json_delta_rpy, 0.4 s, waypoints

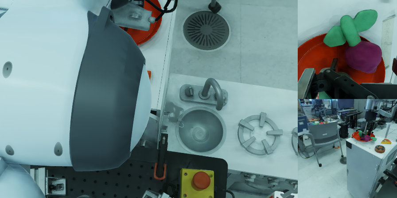R 573 53 437, -4 21 -98, -12 97 21, 88. Camera 82 -135 1210, 38 7 -92, 17 -98 0

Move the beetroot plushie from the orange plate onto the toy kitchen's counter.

{"arm": {"position": {"x": -4.0, "y": 0.2, "z": -9.2}, "rotation": {"roll": -0.2, "pitch": -0.3, "yaw": 0.2}}}
